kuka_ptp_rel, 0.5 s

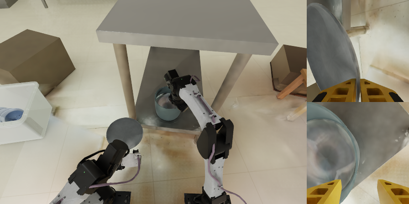R joints 22 119 118 -76 18 68, 430 -110 374, 31 -20 -93, -73 -68 -10, 39. L joints -38 34 38 -57 -19 62, 179 164 358, 66 -9 -74, -74 1 -67, 3. Camera -75 19 1036, 62 2 -79, 3 -100 0

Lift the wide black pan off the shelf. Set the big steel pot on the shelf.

R: PTP_REL {A1 0.51, A2 -24.33, A3 -29.25, A4 17.69, A5 -1.72, A6 -13.51}
R: GRIP(39.8)
L: GRIP(0.0)
